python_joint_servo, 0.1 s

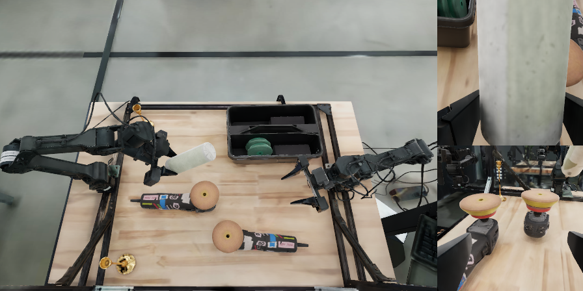R joints 17 13 6 -2 0 0, -70 -219 191, -27 95 -14, 96 28 0, 79. L joints 10 58 45 -32 14 1, 11 159 207, -12 -74 -66, -99 2 16, 58. Camera -304 6 1040, 42 1 -91, 0 -100 -1
right.servo_j([0.291, 0.228, 0.113, -0.035, 0.007, 0.000])
right.gripper.move(0.079)
left.servo_j([0.176, 1.004, 0.790, -0.554, 0.252, 0.024])
left.gripper.move(0.058)

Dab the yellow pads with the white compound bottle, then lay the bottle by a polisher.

left.servo_j([0.123, 1.224, 0.723, -0.669, 0.102, 0.000])
left.gripper.move(0.041)
